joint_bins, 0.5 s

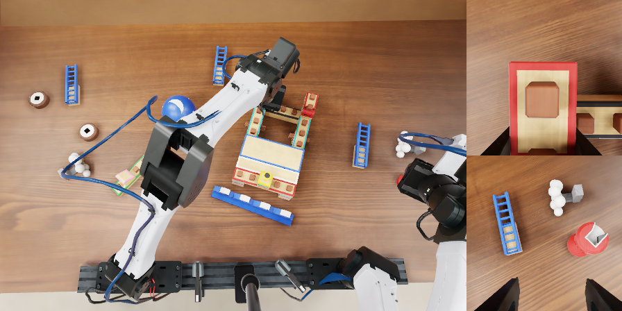R joints -30 48 47 -53 -2 -2, 201 -363 194, 51 -28 -82, -47 -88 1, 47. L joints -37 139 120 -52 -7 -17, 451 -61 65, 33 -10 -94, -31 -95 -1, 31. Camera 61 29 780, 30 -1 -95, -2 -100 0

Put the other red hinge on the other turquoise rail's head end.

128 128 128 128 128 128 130 128 128 129 127 128 128 0
